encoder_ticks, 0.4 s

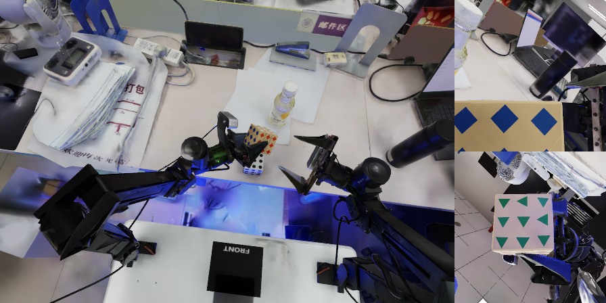R joints 12 73 21 46 -58 135, 274 -104 195, 37 93 -5, -73 26 -64, 87. L joints -39 92 33 58 20 -36, 308 -22 185, 51 -86 -4, -66 -42 62, 57. Camera 22 41 785, 37 2 -93, 11 -99 2
2181,2884,2292,2577,1394,3579,87,1600,3095,2428,2704,2280,1637,57

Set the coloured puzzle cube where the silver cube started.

2181,2884,2295,2581,1395,3580,87,1599,3097,2425,2732,2287,1639,41
